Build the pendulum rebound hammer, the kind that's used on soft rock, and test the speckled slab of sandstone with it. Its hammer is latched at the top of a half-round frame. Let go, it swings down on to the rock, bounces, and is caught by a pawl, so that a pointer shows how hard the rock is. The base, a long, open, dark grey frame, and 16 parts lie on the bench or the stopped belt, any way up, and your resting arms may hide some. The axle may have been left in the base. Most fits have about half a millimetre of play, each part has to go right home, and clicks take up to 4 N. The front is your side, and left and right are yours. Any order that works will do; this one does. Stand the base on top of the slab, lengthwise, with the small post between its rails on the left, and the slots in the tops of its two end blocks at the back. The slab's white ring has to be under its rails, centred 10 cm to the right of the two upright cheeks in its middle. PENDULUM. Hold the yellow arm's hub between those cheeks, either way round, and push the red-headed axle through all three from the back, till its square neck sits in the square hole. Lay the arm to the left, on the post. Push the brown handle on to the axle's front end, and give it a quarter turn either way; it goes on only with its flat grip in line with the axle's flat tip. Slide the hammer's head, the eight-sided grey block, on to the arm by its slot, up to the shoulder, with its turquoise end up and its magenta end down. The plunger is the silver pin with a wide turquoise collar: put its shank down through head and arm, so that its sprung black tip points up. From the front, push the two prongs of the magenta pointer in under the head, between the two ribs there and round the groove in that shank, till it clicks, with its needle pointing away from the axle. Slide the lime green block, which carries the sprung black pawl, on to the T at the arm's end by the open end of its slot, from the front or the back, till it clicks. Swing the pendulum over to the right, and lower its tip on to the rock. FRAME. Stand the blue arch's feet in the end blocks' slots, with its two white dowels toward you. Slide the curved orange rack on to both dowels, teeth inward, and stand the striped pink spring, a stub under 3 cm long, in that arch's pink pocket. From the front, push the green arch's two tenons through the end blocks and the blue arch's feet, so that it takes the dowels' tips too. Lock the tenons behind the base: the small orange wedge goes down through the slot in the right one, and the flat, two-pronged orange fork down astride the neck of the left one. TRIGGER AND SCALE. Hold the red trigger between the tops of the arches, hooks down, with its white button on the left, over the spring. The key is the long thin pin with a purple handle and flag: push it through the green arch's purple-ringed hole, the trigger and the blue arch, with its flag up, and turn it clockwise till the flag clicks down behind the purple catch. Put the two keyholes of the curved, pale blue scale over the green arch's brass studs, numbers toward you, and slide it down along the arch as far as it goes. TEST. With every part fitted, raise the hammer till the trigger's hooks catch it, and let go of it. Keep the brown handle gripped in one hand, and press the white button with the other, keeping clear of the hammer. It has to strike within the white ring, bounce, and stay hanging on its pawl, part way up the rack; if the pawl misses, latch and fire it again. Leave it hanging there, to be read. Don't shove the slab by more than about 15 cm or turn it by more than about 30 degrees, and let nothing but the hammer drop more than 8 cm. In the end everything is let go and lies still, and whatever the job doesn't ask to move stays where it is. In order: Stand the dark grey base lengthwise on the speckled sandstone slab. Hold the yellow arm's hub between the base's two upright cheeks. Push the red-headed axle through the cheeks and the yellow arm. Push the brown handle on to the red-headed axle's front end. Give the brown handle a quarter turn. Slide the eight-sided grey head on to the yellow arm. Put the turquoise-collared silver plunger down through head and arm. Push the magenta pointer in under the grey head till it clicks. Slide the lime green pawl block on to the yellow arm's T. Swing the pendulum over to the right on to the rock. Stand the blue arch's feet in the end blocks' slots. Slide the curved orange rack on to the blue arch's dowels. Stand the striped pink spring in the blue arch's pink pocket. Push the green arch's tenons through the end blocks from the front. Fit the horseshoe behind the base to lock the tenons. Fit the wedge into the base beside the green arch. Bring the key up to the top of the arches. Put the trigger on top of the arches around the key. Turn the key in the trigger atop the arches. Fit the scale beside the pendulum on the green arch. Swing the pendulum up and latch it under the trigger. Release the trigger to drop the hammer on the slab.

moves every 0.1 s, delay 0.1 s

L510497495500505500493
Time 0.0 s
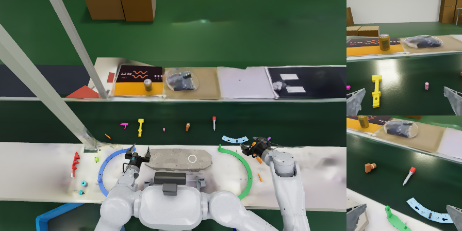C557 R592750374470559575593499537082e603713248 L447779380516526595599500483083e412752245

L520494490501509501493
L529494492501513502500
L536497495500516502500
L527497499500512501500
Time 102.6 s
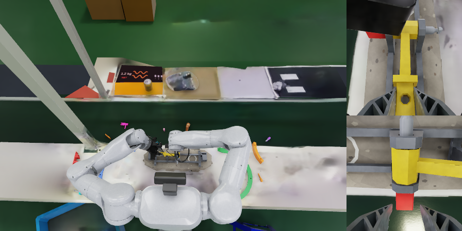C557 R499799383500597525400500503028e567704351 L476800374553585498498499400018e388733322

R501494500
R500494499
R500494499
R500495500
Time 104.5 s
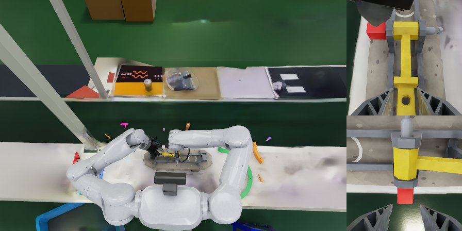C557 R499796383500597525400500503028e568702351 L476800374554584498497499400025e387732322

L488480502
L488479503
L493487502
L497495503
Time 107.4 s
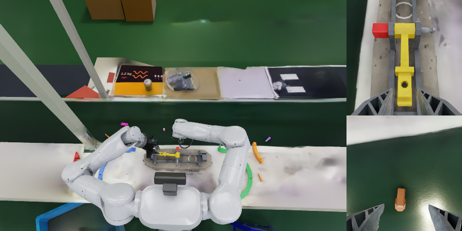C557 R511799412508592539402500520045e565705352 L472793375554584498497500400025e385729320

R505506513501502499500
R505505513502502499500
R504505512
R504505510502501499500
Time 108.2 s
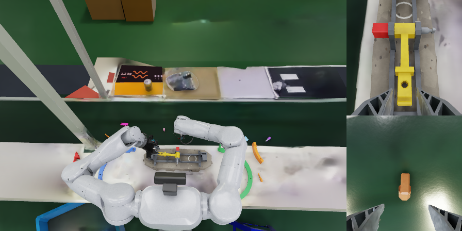C557 R514801421510590543403500524045e562708353 L472793375554584498497500400025e385729320

R502505505
R501507504
R501507504500500500500
R501506503
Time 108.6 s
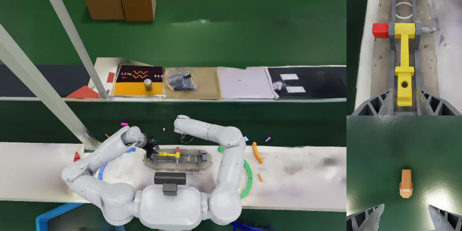C557 R515802423511589544403500525045e561709353 L472793375554584498497500400025e385729320

R501505503500501499500
R501505503
R500506502
R501506502501500500500
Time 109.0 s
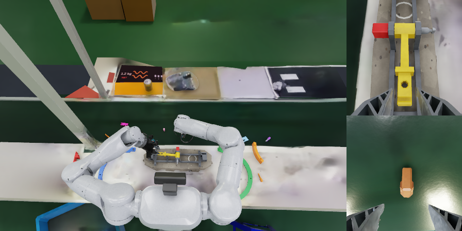C557 R515804425512589544404500527045e560710353 L472793375554584498497500400025e385729320

R501506502
R501506502
R501505503
R501505503
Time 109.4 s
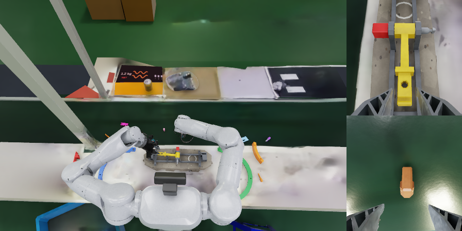C557 R516805426512589545404500527045e560711354 L472793375554584498497500400025e385729320

R501506503500500499500
R501505502
R499503500
R499502499
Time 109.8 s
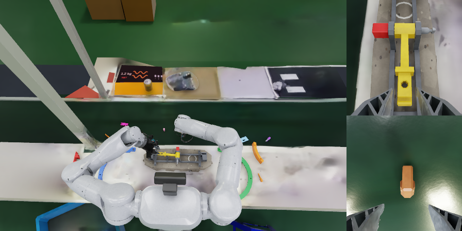C557 R516806427513589545404500528045e559712354 L472793375554584498497500400025e385729320

R499502499
R499502499
R500502499
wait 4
R500505503500500500487
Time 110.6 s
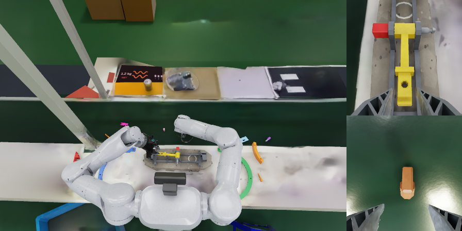C557 R516806427513589545404500527045e558712354 L472793375554584498497500400025e385729320

R501510505500500500487
R501510504500500500492
R500509503
R500508503
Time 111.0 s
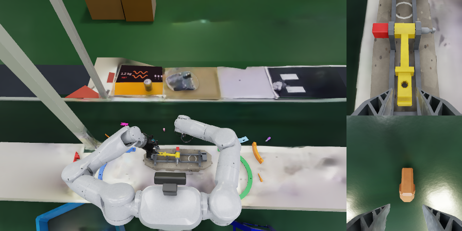C557 R517810429513589545404500527033e557714354 L472793375554584498497500400025e385729320

R501509503
R501508503
R501507503
R500506503
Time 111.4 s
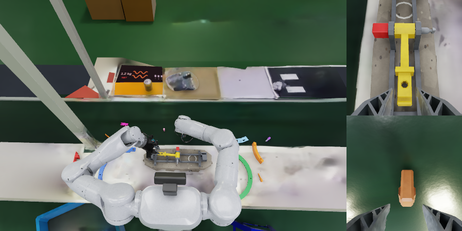C557 R517813430513589545404500527033e555716354 L472793375554584498497500400025e385729320

R500505502
R500505502
R500505502
R501505502
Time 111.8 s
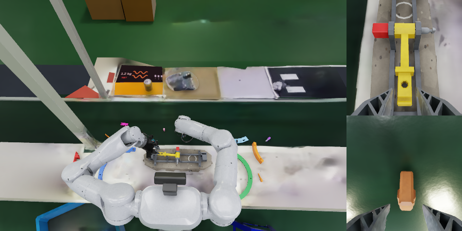C557 R517815431513589545404500527033e554718354 L472793375554584498497500400025e385729320

R500504502
R500504502
R500504502
R501504501
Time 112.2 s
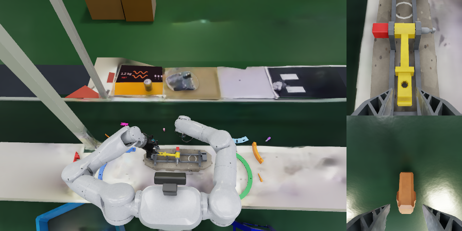C557 R517816432513589545404500527033e553719354 L472793375554584498497500400025e385729320

R501504501
R500504502
R500505502
R500505502
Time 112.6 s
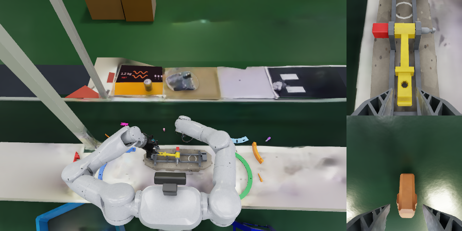C557 R518818433513589545404500527033e552720354 L472793375554584498497500400025e385729320

R500503501
R500501500500501500467
R500500500500501500467
R499500500500500501481
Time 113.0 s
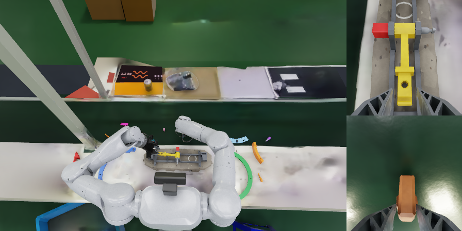C557 R518819433513589545404500527016e551721354 L472793375554584498497500400025e385729320

R499500500500500501485
R500500500500500500485
R500500500500500500485
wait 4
R500496500 L500496500499496499515
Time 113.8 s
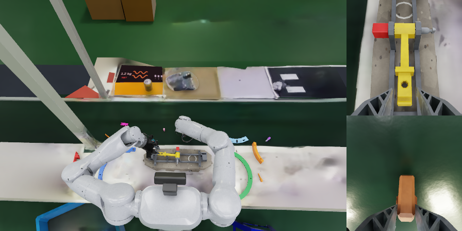C557 R518819433513589545404500527016e552721354 L472793375554584498497500400025e384729320

R500492500 L499492500498493497515
R499487499501500503490 L499493500497490496509
R499484498502500505490 L499496500496487496500
R500485498502500505490 L499497499497489497500
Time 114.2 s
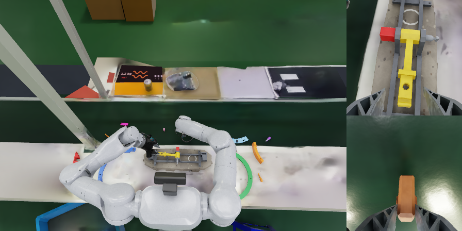C557 R517815432509589545404497527016e555719353 L472790375558581503511495401039e383729317

R500486497503501507490 L499497499497491497500
R498487495503501510490 L500497499497491496500
R499487493503500511490 L500498500497490496500
R501489495503500508490 L500499499498493497500
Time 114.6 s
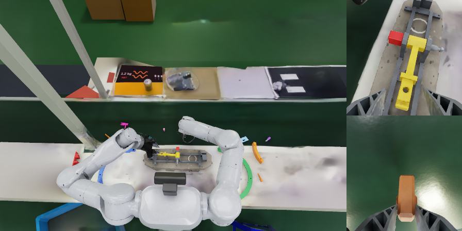C557 R515811429498588548405483526016e563716352 L472789375562578508525490404039e381729313

R501490494502500507490 L500498499497493497500
R497489493502500509490 L501497500497491497500
R497488492503500510490 L500497500497491497500
R499491493503500508490 L501498498497493497500
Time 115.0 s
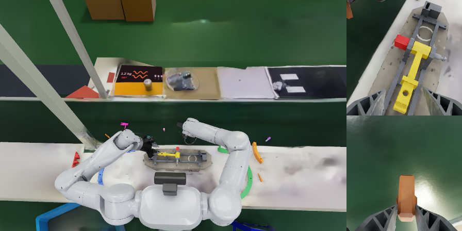C557 R513807426487585551408471525016e572714349 L473787375564576512535485408039e380728310

R500491493502500508490 L500499499497493496500
R498489492502500510490 L501498499497492496500
R498489491502501510490 L501498500496491496500
R499492492501501508490 L501498499497493496500
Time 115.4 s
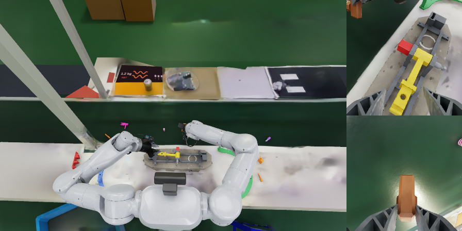C557 R512803423476581553412459524016e579714345 L473786376567572516544478413039e379728308

R498492491501500508490 L500498499497493496500
R497491491501500510490 L501497499496492496500
R498490490501500511490 L502497500496492496500
R500492492501500508490 L501498499497494496500
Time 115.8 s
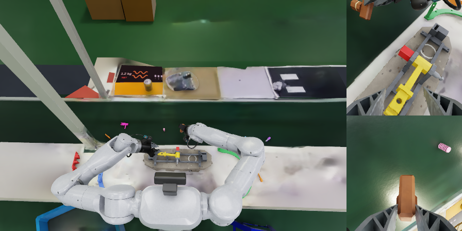C557 R509800419465576554419447523016e585714341 L474785376570569520552470420039e378728305

R499493491501500508490 L501498499497494496500
R497491491501499510490 L501498500496492495500
R498491490501499510490 L502497500496492495500
R499492492500500508490 L501499499497493496500
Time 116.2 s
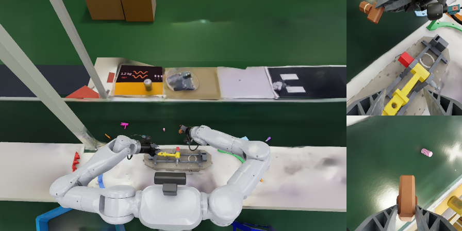C557 R508796415454570555426436520016e590715336 L474784376572565524558462428040e377727303

R498492491500500508490 L502498499497494496500
R497491491501499510490 L501498499496493495500
R497492489500499510490 L501497500496492494500
R499493491499500508490 L501498499496494496500
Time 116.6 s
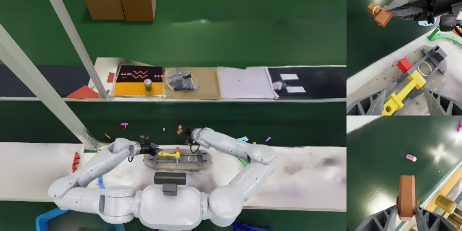C557 R506793411445563554435427519016e594715332 L475782376575560528561454436040e377726301

R498492491500499508490 L501498499496494496500
R497491491500499510490 L502497500496493494500
R497491489500499510490 L501498499495493494500
R498493491500499508490 L501499499496494496500
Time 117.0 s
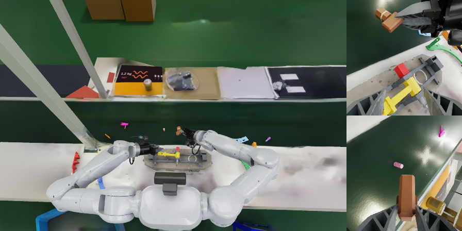C557 R504789408436555553445419518016e597716328 L476781376576556531563445445040e376725300

R498493491499499508490 L501498500497494496500
R497491491499499509490 L502497499496494494500
R497490490500498510490 L501498499495493494500
R498493491500498508490 L501499500496494495500
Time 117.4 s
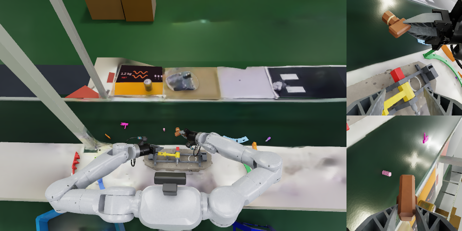C557 R502785404428547551455412517016e599717325 L477779376578552536563437454040e376724298

R499494492499499508490 L502498499496495495500
R497491491499498510490 L502497500495494494500
R497491490499498510490 L501497500495493494500
R498493492499499507490 L501498499496495495500
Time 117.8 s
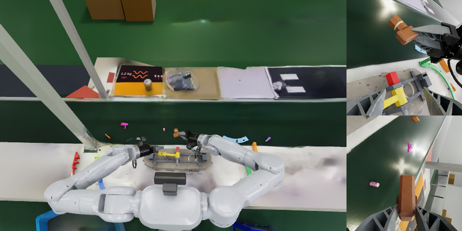C557 R501781400421537548467407517016e601718322 L477778377579548539561429464040e375723297

R498493492499498508490 L501499499496495494500
R496491490499497509490 L502497500496494493500
R498492490499498509490 L502498499495494493500
R498493492499498508490 L502498498496496495500
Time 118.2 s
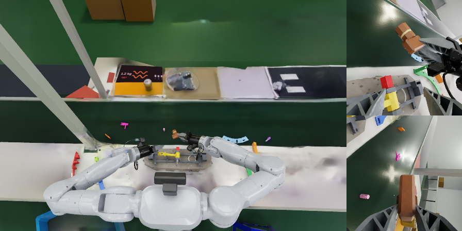C557 R499778396415528545478404517016e602719321 L478777377580542543556422473040e375723296

R498494492499498508490 L501498498496496495500
R498493493499498508490 L502497499495495494500
R498493493498498507490 L502498499496496494500
R498494494499498506490 L502499499497496495500
